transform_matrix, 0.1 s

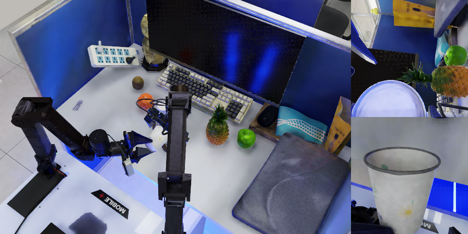R 257 -78 249, -3 39 -92, 2 -92 -39, 83. L 224 -51 189, 59 -81 6, -1 -9 -100, 58. Camera -294 -497 1241, 51 33 -79, 55 -84 0
right matrix: 0.999 0.018 -0.031 0.257 0.029 -0.920 0.392 -0.078 -0.021 -0.392 -0.920 0.249; gripper: 0.083
left matrix: -0.808 -0.009 0.590 0.224 -0.587 -0.086 -0.805 -0.051 0.058 -0.996 0.064 0.189; gripper: 0.058

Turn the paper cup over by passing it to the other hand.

right matrix: 0.999 0.016 -0.029 0.258 0.026 -0.918 0.396 -0.077 -0.020 -0.396 -0.918 0.246; gripper: 0.082
left gripper: 0.055
